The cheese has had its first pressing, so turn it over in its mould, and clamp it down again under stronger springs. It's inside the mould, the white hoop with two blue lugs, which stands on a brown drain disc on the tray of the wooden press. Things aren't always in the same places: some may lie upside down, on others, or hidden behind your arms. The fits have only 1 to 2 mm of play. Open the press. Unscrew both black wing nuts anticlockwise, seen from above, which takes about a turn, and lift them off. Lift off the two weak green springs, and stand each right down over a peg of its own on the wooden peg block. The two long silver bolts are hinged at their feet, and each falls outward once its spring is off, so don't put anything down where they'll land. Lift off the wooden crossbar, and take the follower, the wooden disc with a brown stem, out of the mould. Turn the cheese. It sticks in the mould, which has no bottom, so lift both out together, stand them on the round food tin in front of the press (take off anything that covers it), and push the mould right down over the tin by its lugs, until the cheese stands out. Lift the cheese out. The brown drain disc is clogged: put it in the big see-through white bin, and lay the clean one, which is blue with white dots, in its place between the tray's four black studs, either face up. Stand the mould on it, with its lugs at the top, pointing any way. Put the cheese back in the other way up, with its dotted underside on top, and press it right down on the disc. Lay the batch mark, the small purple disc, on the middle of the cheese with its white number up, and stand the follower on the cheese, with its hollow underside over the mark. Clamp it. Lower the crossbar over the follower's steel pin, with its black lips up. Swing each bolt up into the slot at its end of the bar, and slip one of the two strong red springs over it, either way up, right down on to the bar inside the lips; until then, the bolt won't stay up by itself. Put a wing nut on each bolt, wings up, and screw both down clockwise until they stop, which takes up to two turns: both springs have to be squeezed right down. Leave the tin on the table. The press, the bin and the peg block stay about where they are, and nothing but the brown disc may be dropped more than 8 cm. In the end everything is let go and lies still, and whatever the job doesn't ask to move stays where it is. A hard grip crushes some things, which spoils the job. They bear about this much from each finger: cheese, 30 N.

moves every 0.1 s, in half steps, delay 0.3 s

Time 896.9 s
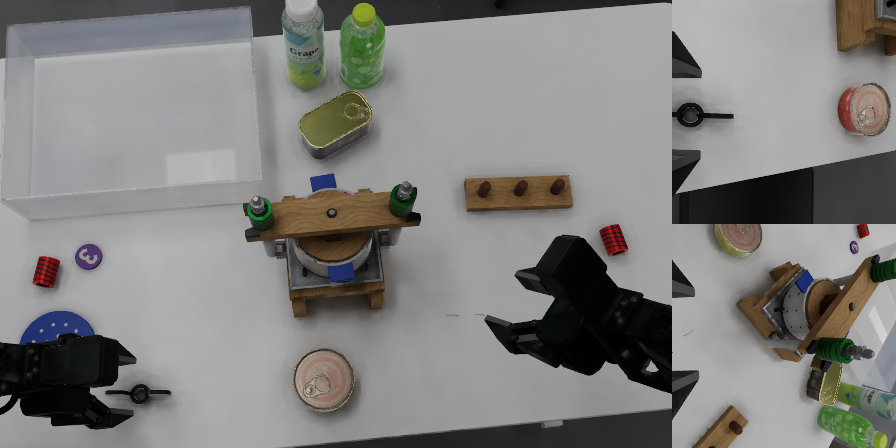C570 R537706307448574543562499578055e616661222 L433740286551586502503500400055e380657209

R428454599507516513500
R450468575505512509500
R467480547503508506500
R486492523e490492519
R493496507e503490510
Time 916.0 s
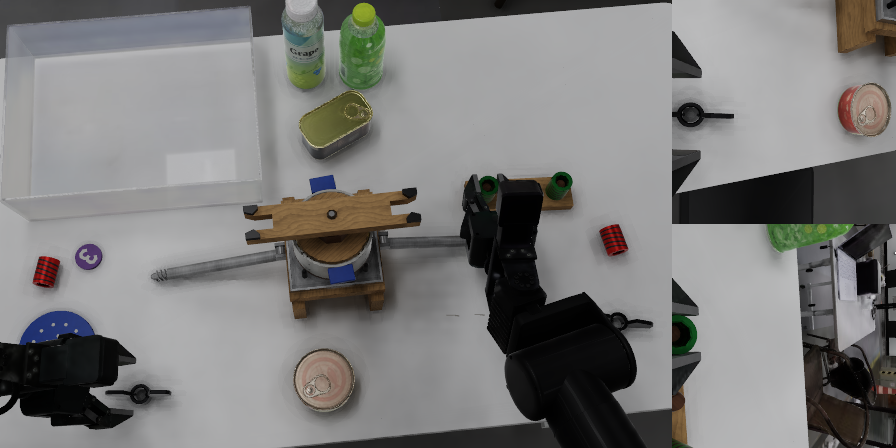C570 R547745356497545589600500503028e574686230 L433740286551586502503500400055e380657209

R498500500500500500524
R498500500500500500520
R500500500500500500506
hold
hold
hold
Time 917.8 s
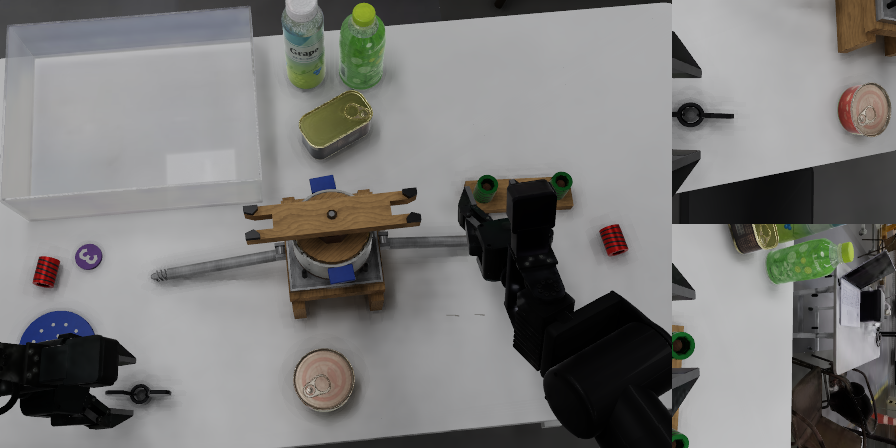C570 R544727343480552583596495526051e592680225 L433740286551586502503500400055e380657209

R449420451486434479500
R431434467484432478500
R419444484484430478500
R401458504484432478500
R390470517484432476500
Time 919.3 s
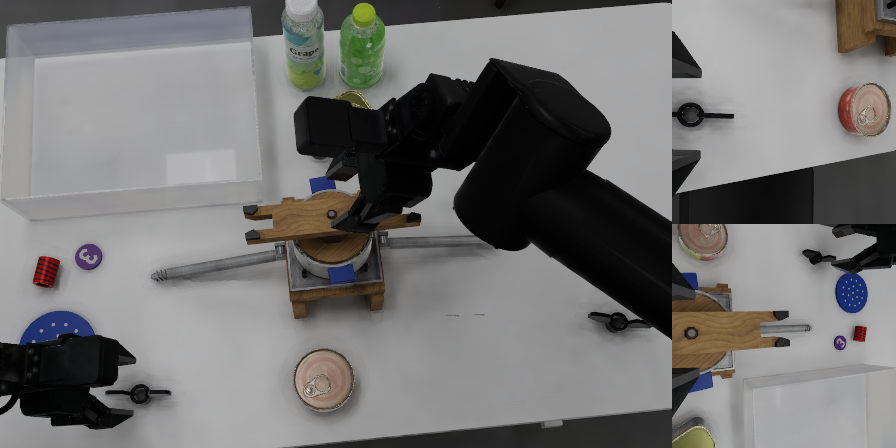C570 R496701331450587495490500599051e578643269 L433740286551586502503500400055e380657209

R498518500500498500514
R492536497500496500514
R485550492500498500510
R482550494
R486538495
R492524495
R496510498
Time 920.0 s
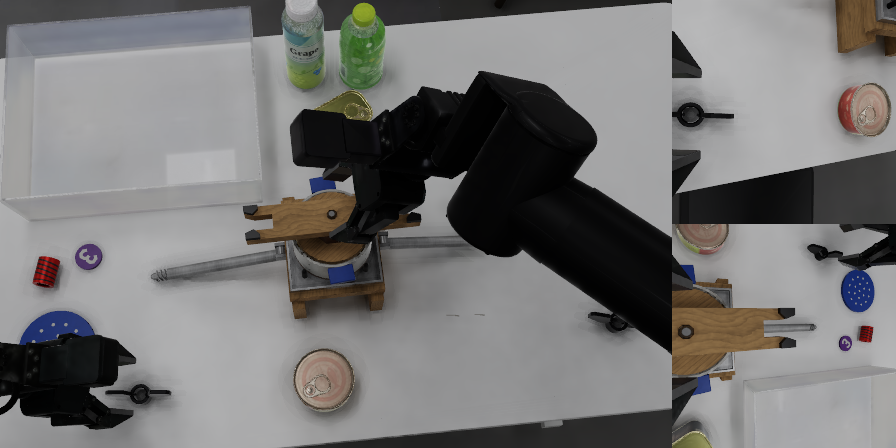C570 R495708331450587495489499599065e576645269 L433740286551586502503500400055e380657209

R496504498
R496502500
hold
hold
hold
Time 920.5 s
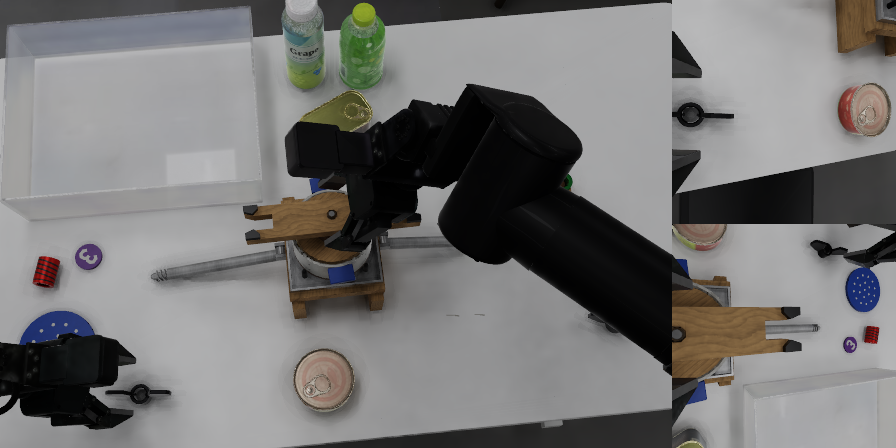C570 R494712331450587495489500599065e574648268 L433740286551586502503500400055e380657209

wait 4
R500500498498500500461 L500500500500500500514
R500500500498500500461 L500500500500500500514
R500500500500500500471 L500500500500500500510
R500498500500500500486
R500498500500500500486
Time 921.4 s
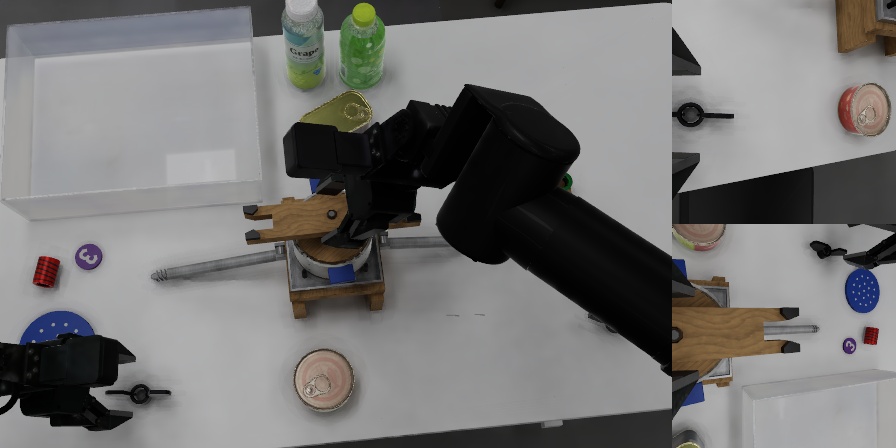C570 R493712331450587494489500599040e574648268 L433740286551586502503500400066e380657209

R500498500500500500486
hold
R500484500 L511494507
R500472500 L521486516500496498500
R498456502 L551466537501492494500
R498448504 L571452555503488494500
R497448506 L590440569505488492500
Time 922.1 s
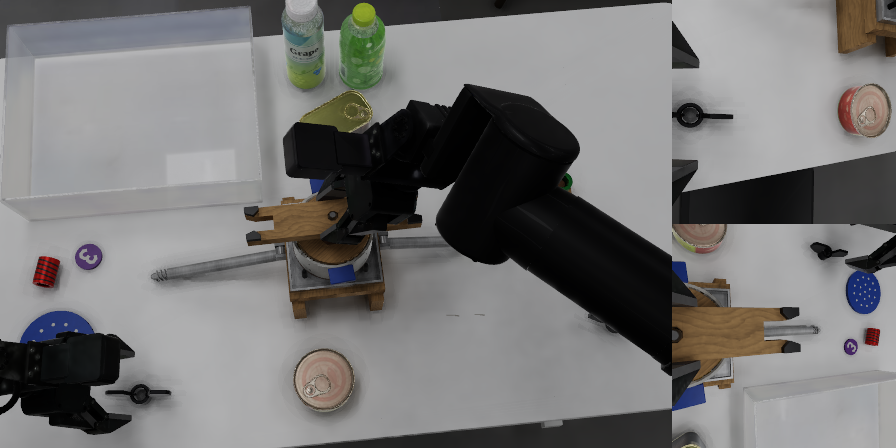C570 R494712330451587494489501599040e574647268 L434739286551586502504499400069e381658210

R500452504 L593436574505488490500
R529478469 L597432576505486490500
R559498434502502502490 L597432576505486492500
R579520413500504502490 L599432574505486492500
R575522409502502502490 L597432574503486490500
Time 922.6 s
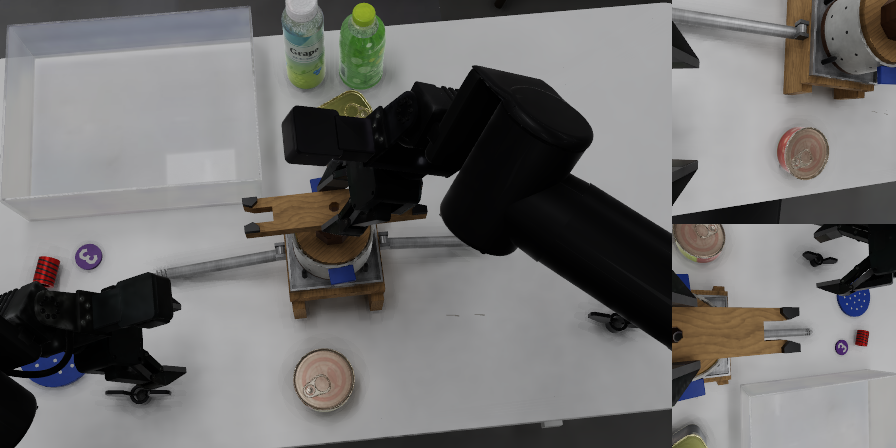C570 R495703329451587494489501599040e578644268 L452728300555583508516499401069e388664219

R574532421502502502490 L597432574503488490500
R575542433502504502490 L595434576505486492500
R573558453 L592436569505486492500
R572570465500502500490 L586440563503488492500
R570590483500504500490e529528451 L562456546503492494500
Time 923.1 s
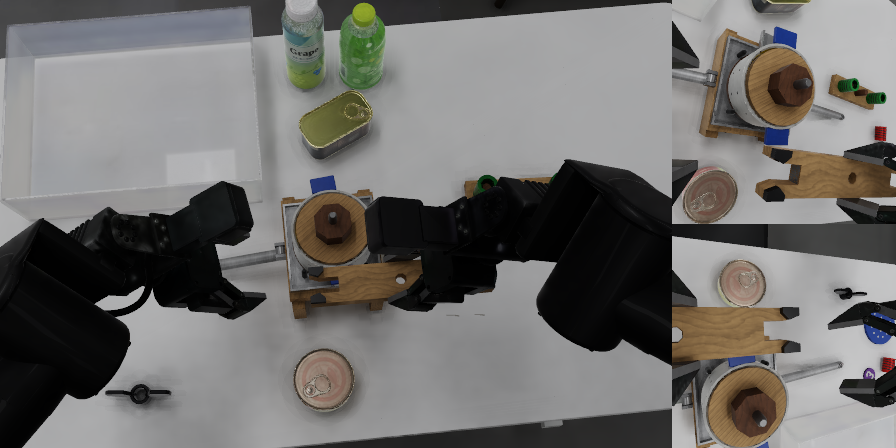C570 R516711308451587496493500600040e602648254 L477712320558579518531500405069e404670236

R571604495e516534457 L541468530
R570608503500506500490 L517486516
R571606509500506500490 L507494507
R556596504
R538582504500504500490
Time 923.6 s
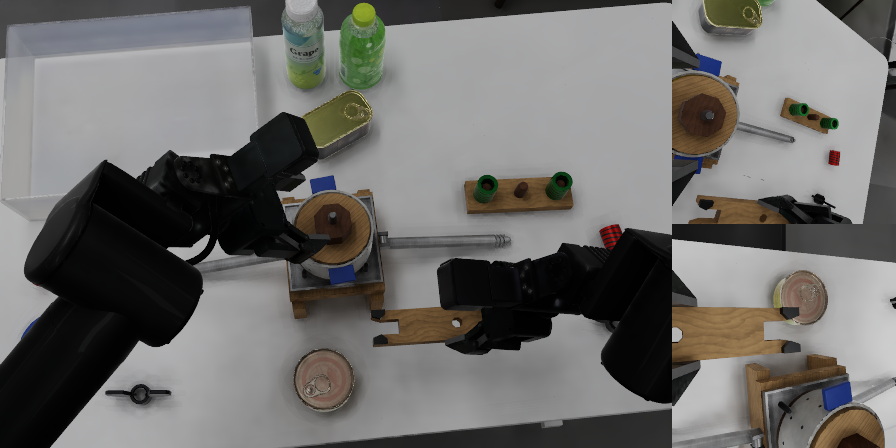C570 R532731304450587497494500600040e610653243 L490703329560576523536500407069e416669246

R512552501
R502534500
R496518504
R496512504
R498506504
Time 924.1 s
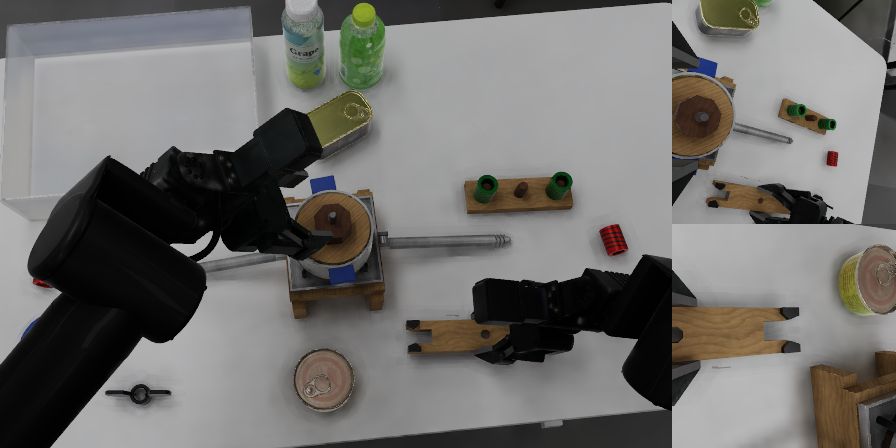C570 R542751304451587499497500600040e608659240 L490703329560576523536500407069e417669247

hold
hold
hold
hold
R498500502500500500526 L508518499
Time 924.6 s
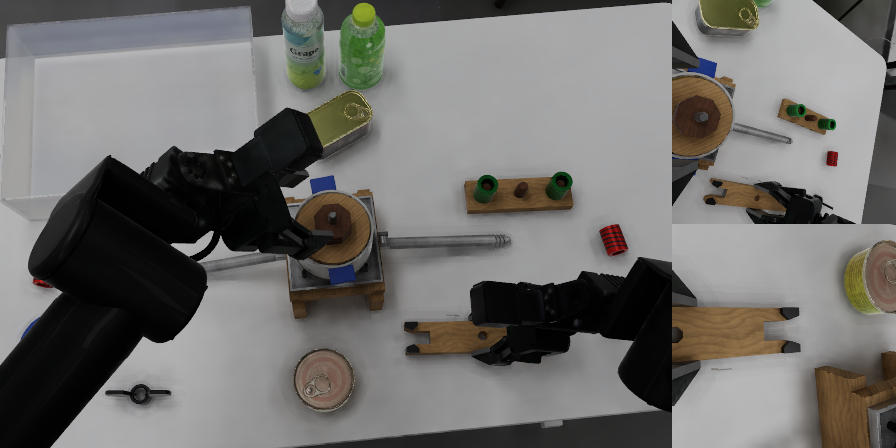C570 R542753304450587499497500600040e607660240 L490703330560576523536500407069e417669247

R500500502500500500526 L516534500
R504486500500500500521 L522548498
R510472501500500500506 L522552502
R510460501 L522552504
R510456501 L522552504
R508460501 L518538502
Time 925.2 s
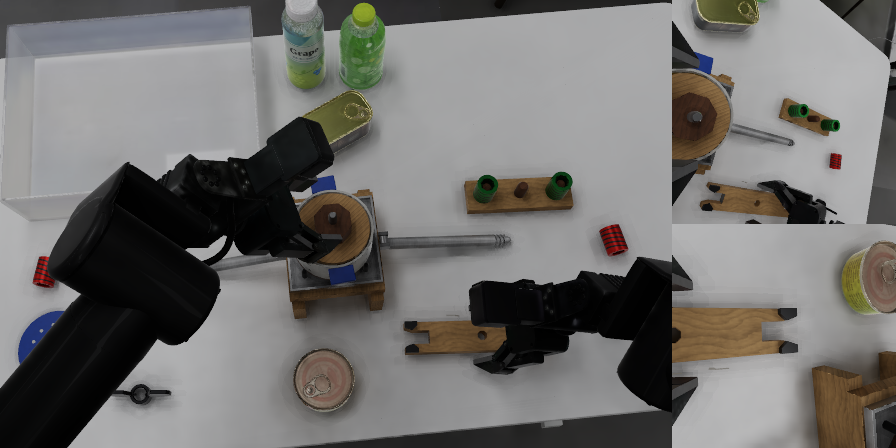C570 R542752304450587499497499600064e607659240 L493709330560576524537500407069e420671246

R508466503 L512526499
R504480500 L506512501
R502492500 L502506498
hold
hold
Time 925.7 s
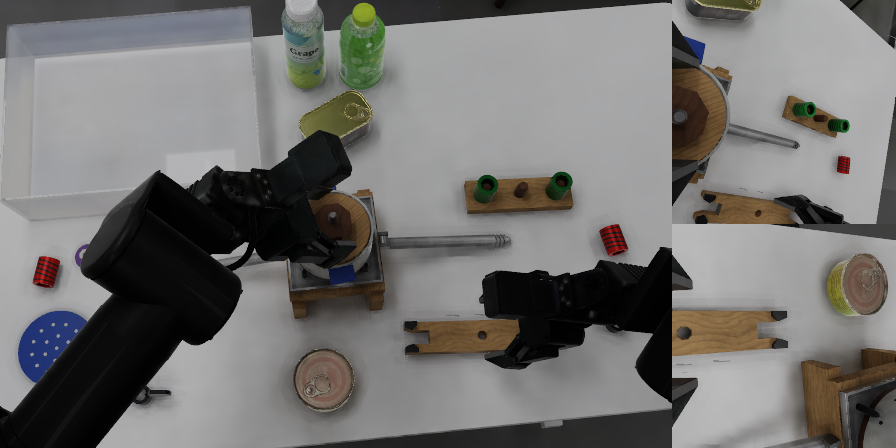C570 R543743305450586499497499600065e611655239 L497718332560577523536500407069e424673246

hold
R502498498498500500540 L500500498500498500460
R502498498500500500540 L500500500500498500460
R502500500500500500531 L500500500500500500469
R500500500500500500512 L500500500500500500484
L500500500500500500484
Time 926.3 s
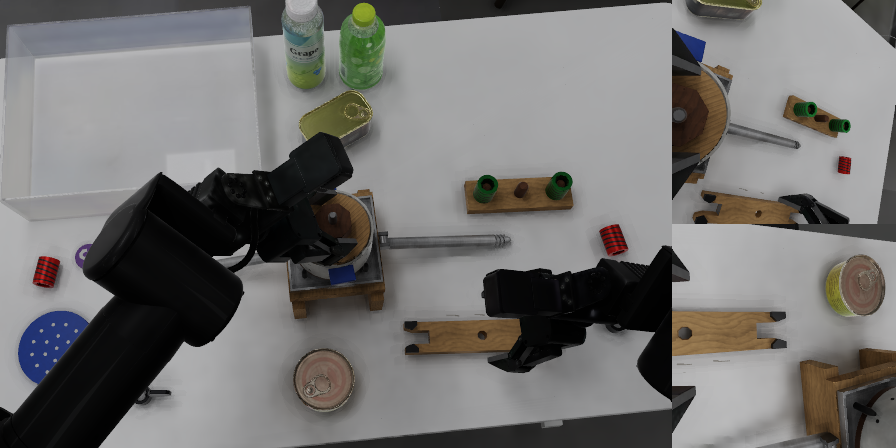C570 R543743305450586499497500600085e611655239 L497718331560577524537500407051e424673246

L500500500500500500484
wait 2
R487492507500508500500 L500486500
R475482514502514502500 L500472500
R441460530503528506500 L500460502
R419444542503540508500 L500458502
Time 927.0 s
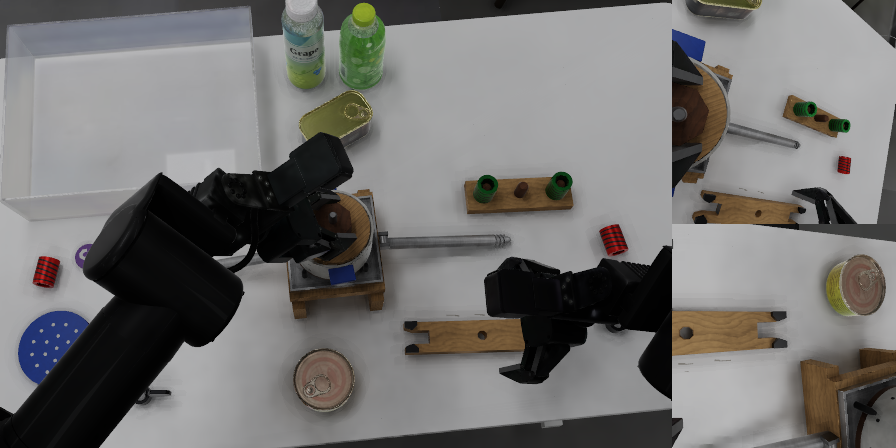C570 R544742305450587500500500600106e611655240 L497718331560577523537500407045e424673246

R399430548505544511500 L471462485
R397426550505548513500 L447464467
R394428552505548513500 L415480447
R396430552505548513500 L404490434
R392444554505548513500 L406530438
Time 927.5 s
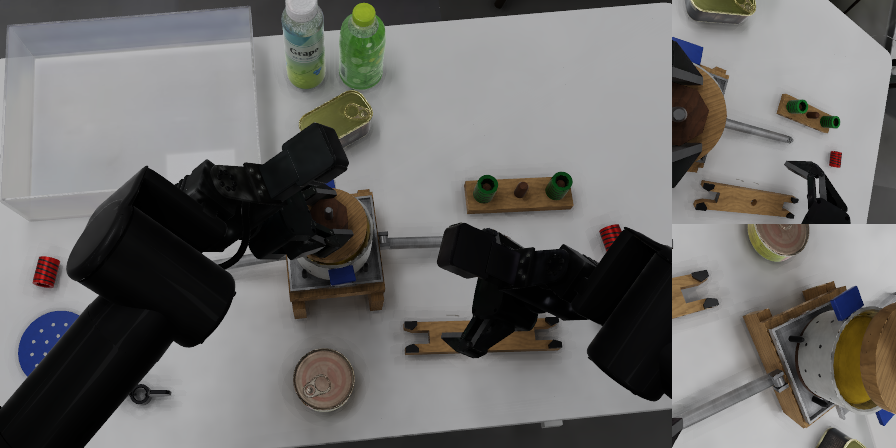C570 R524729316449583521536498593106e603660243 L492709328560577524537500407045e418672243

R388458555505550513500e360576510 L417560444
R411480541501538510500e379558502 L429596447
R435492526499526510500 L435612451
R476500516500514504500 L437622451
R492502501 L437620451
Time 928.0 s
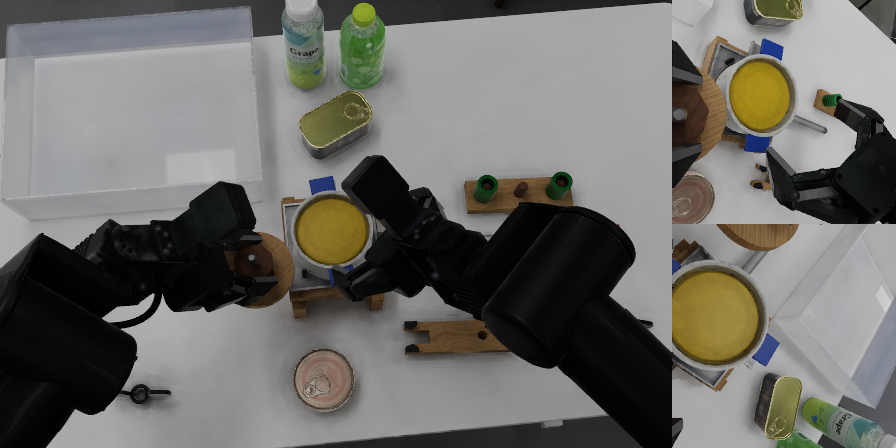C570 R498717329455577545570499571106e581672248 L472716315560576525536501407045e403674228

R506504501 L449606463
R504504500e513488509 L461594472
R504502500e515486512 L481564484
R508502505 L495542491
L504522498
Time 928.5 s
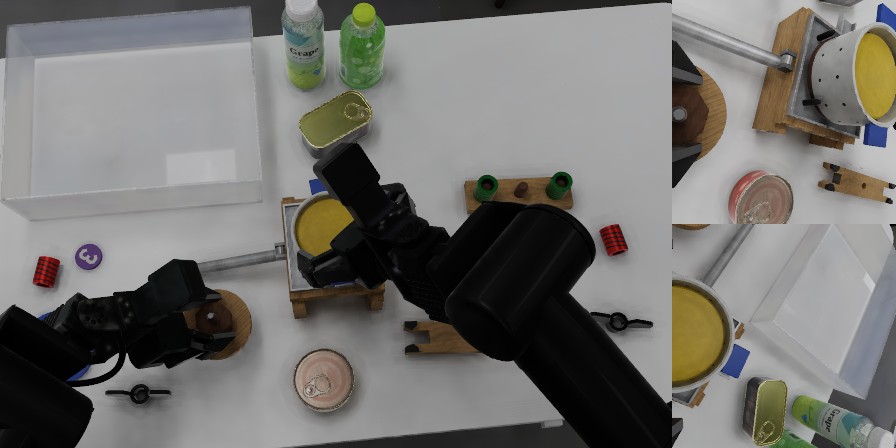C570 R495717331456576547574501567106e573676248 L460741306560576524537501407045e399677215

R496502498 L502516500
L502506502
hold
hold
hold
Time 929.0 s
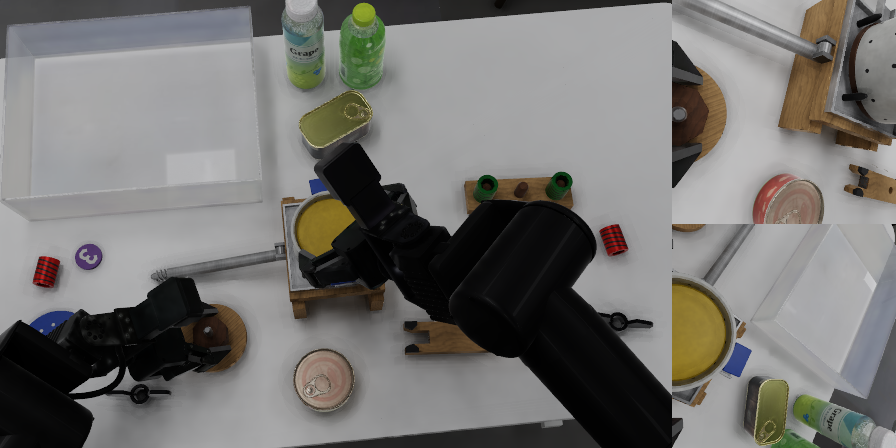C570 R495717331456576548574501567106e574675249 L458749305560577523537500407045e400678214

hold
hold
R496510502 L502500500500500500526
R492522503 L500500500500500500526
R490530503 L496486498500500500521
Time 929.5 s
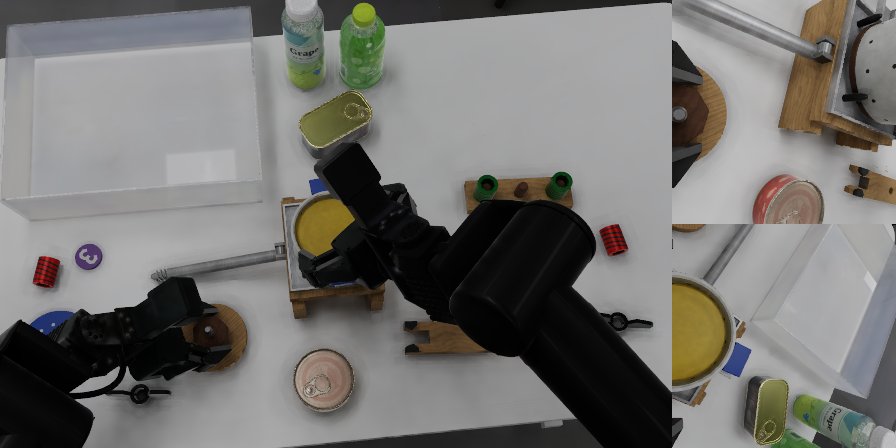C570 R495717331457576548574500567106e574674249 L458750305560577523537500407045e400678214

R485530505 L492472497500500500506
R487530507 L488460495
R487528507 L487454493
R489526505 L485454492
R489526505 L484458494
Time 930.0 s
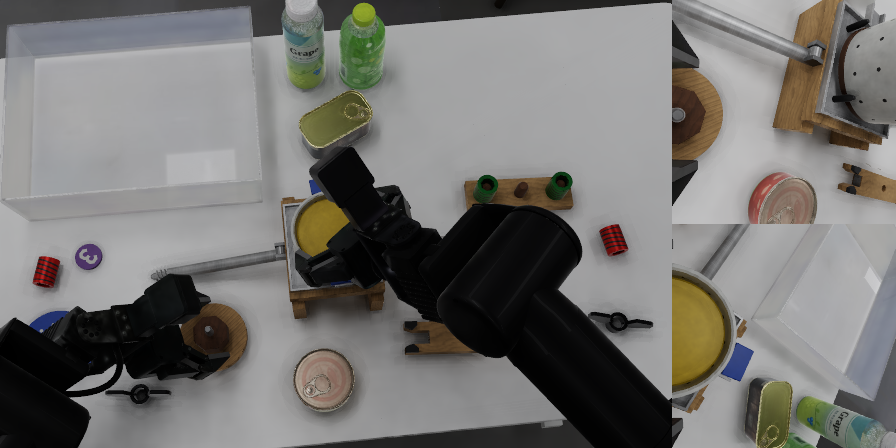C570 R494723333457576548574500567106e573675249 L458744305560576524537500407069e398677213

R489520505 L488466495
R492516503e499492510 L490472495
R494508501e501492508 L494486495
R502504502 L496496496
L498502496
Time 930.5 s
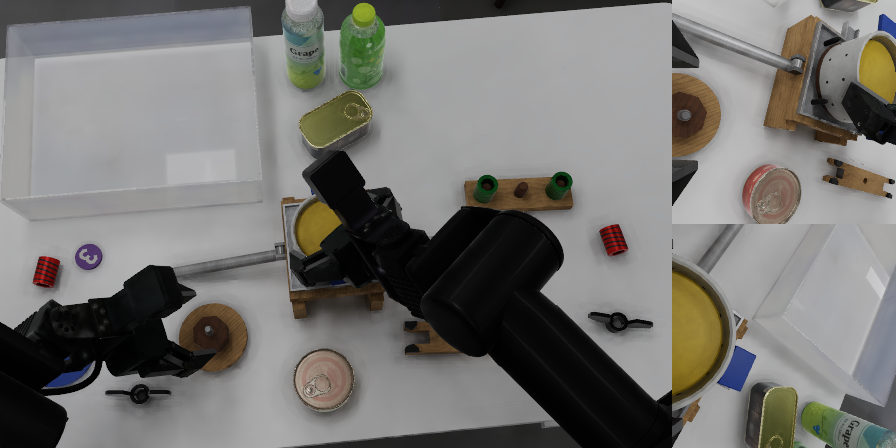C570 R492729334456576548574501567106e571675250 L455735304560576524537500407069e395674212

L496502496
L496502498
L496502498
hold
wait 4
R500500500500500500478 L500500500500500500537
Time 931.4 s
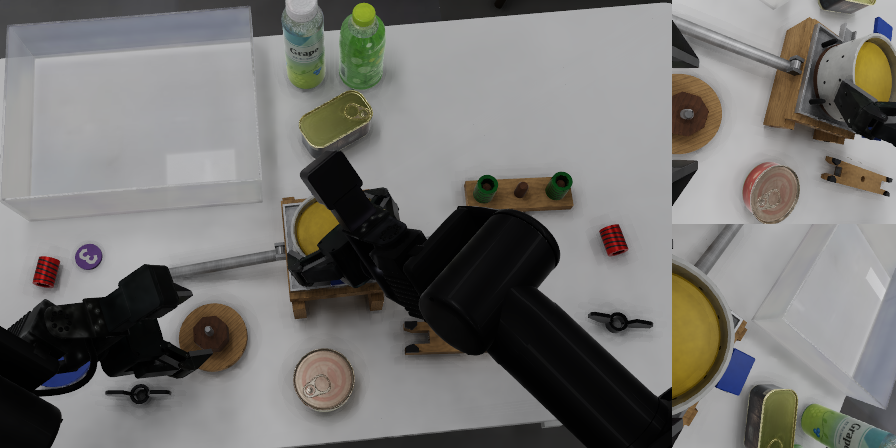C570 R491729335457576548574500567106e571674250 L455734304560577524537500407069e394674211

R500500500500500500478 L500500500500500500537
R500500500500500500483 L500500500500500500527
R500500500500500500486 L500500500500500500509
R500500500500500500486
R500500500500500500486
hold
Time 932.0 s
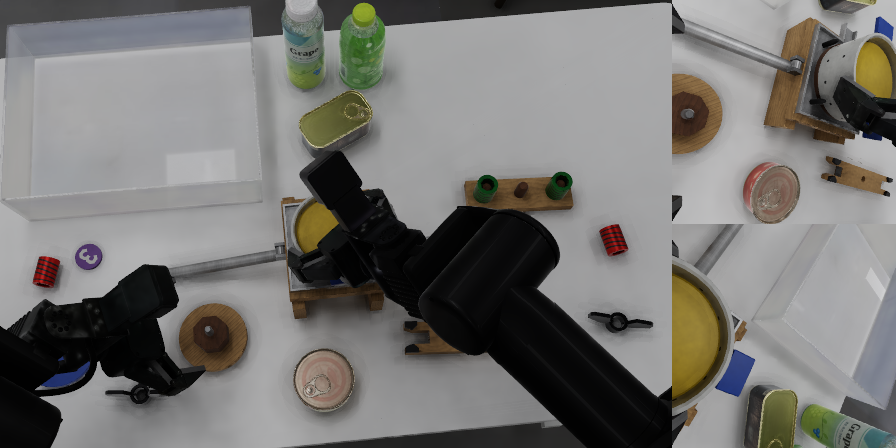C570 R491729335457576548574500567099e571674251 L455734304560577524537500407107e394674211

hold
R500486500
R500472500
R500460500
R498454504
R499460470
R499468434
R495486391 L511498507
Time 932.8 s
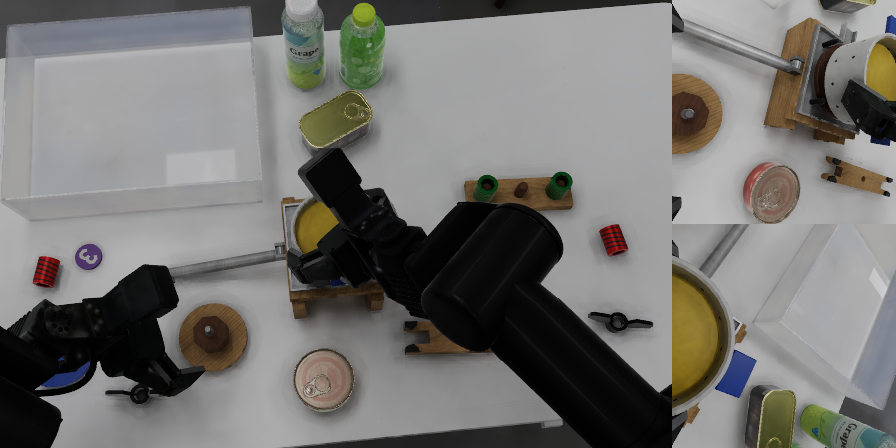C570 R492726333457577547574501567099e572674250 L455734304560577524537500407107e394674212

R494492375 L523496514500500502500
R492518379 L553490533500502504500
R493544391e534532425 L575484550499502506500
R495578409e535522433 L596476564499504506500
R492598417 L604474571499504506500
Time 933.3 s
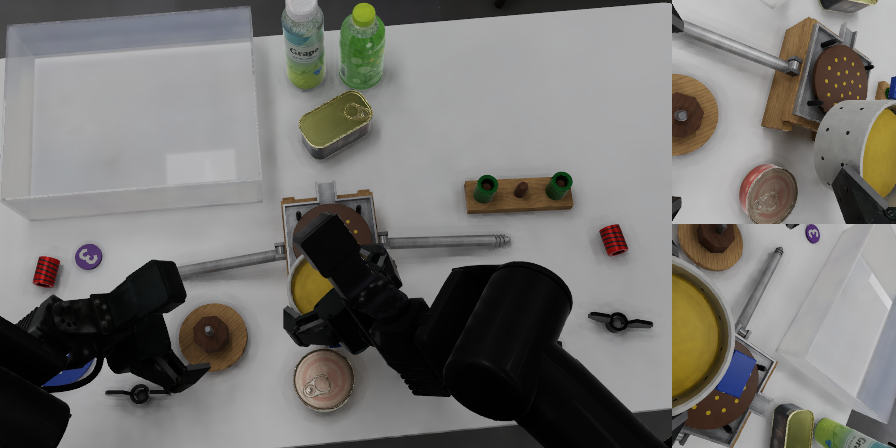C570 R491722312457577548574500567099e576681239 L457734305558578523537499407107e396674215

R493578447 L607472575499504506500
R496552476 L607472575499504508500
R500522502 L598474568499504508500
R500516502 L590474561499504506500
R500506502 L564482545
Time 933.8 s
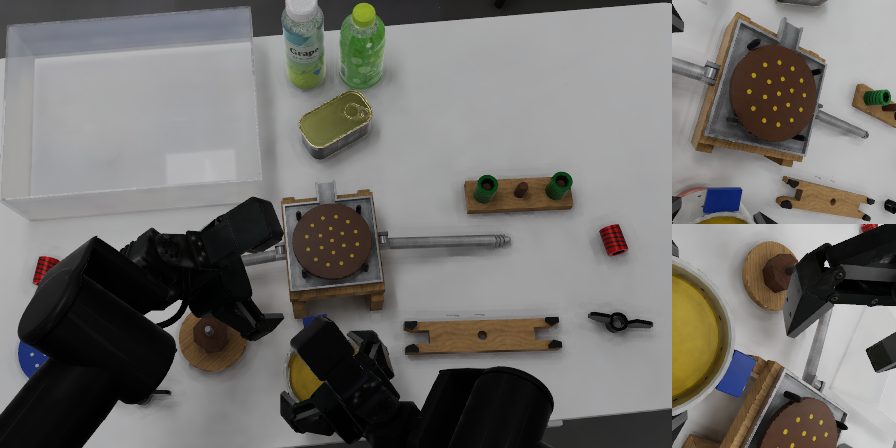C570 R490740294457577547574500567099e581686225 L479731320553582519536499407107e412676234

L543486530502502504500
L519494516
L509494507
L502496504
L502498502
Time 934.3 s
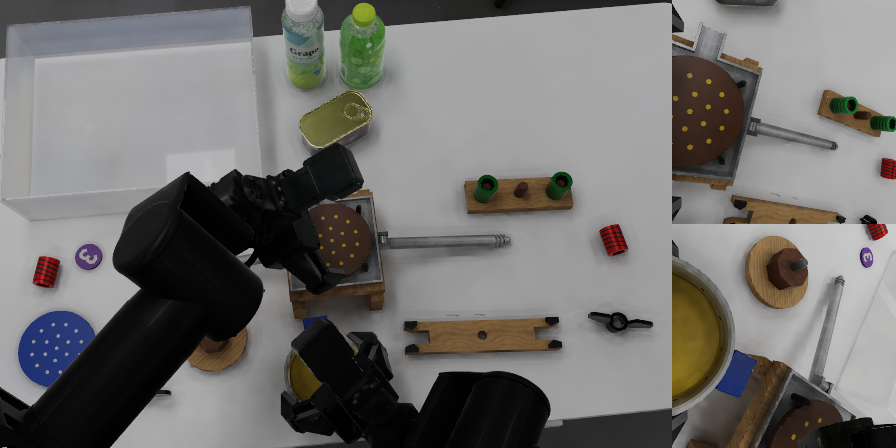C570 R489742294457577548574500567099e581687224 L495728330550585518535499406107e428672248

L502498502
L502498502
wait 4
R500500500500500500514 L506512503
R500500500500500500508 L510524503
R500486500500500500507 L512534503
R500472500 L514540503
R502462502 L512538501
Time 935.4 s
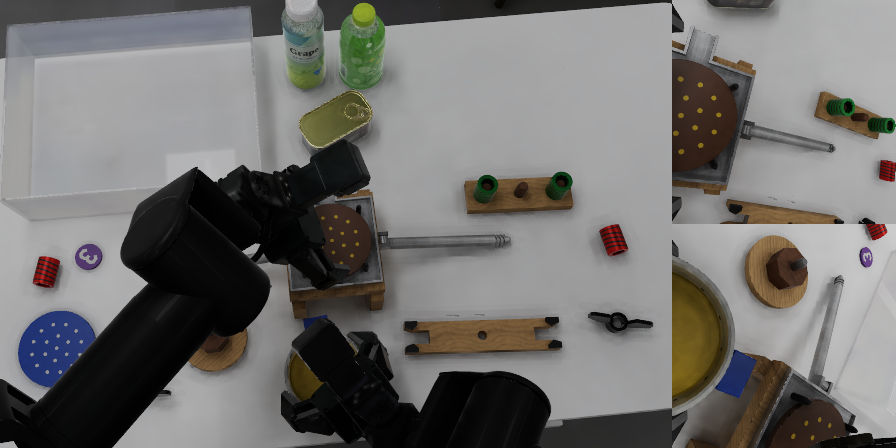C570 R489742294457576548574500567103e582686224 L496729332550585518534500406107e430672249

R500458504 L510534499
R499460506 L508526499e503494506
R499464506 L506522499e499492508
R500480504 L498508504
R500490504 L496502502
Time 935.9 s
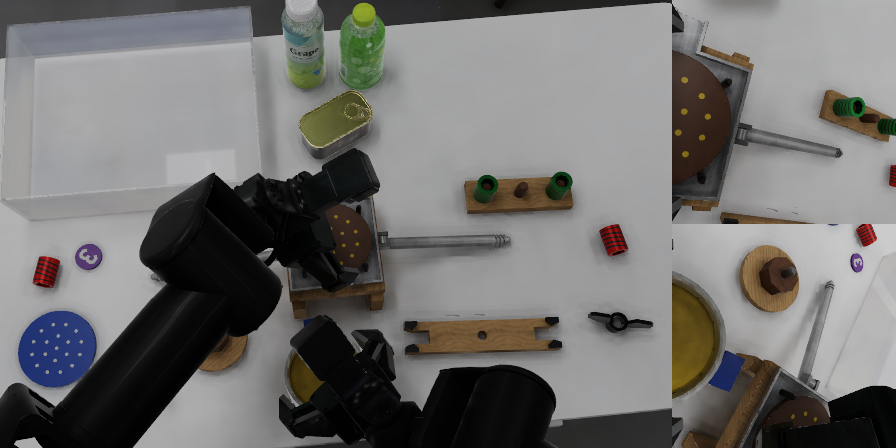C570 R489735293456577547574501567106e581686225 L500738332550585518534499406107e434672250

hold
hold
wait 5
L500502500500500500477
L500502500500500500477
L500502500500500500482
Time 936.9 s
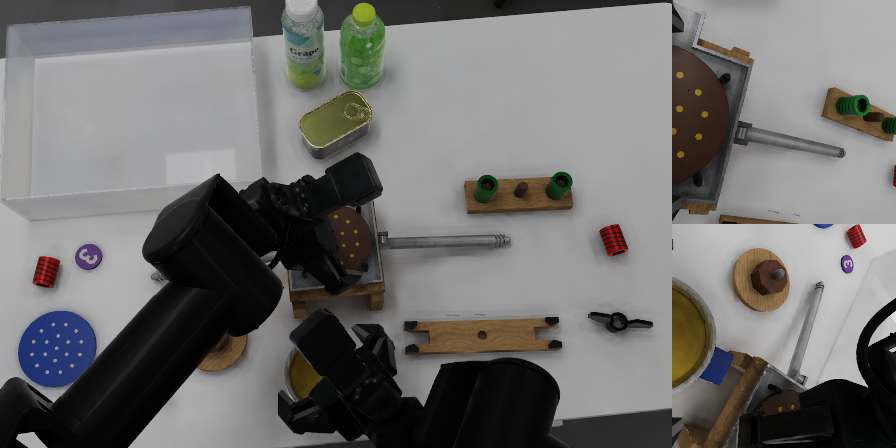C570 R490732294457576548574500567106e581686225 L499738333550585518534500406107e434672250

L500502500500500500486
L500502500500500500486
L500502500500500500486
L500486500
L500472500
R498502496498478496500 L502458502
R495504491497454490500 L500452504
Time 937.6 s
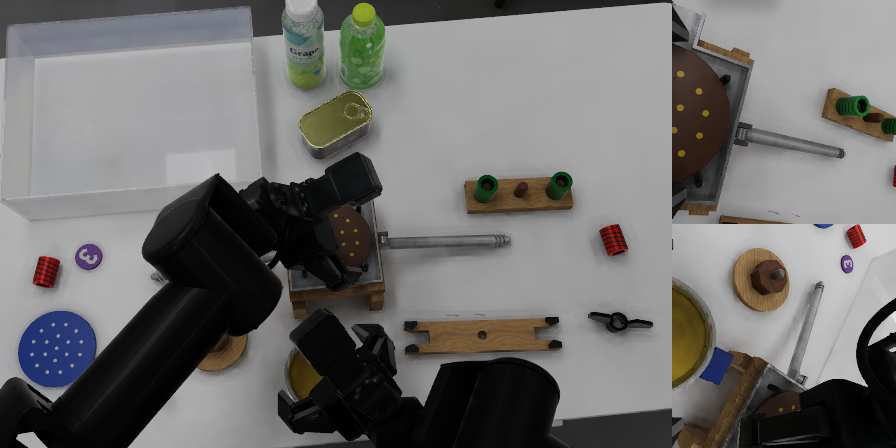C570 R490732294457576548574500567106e582685228 L499738333550585518534500406099e433671251

R502504498499444486500 L493444509502494498490
R502504496499442486500 L488438515504488496490
R504506496499442486500 L467424529511472493490
R503506494499442486500 L448414539515458491490e471506485
R505506494499442486500 L423440551513452489490e476514480
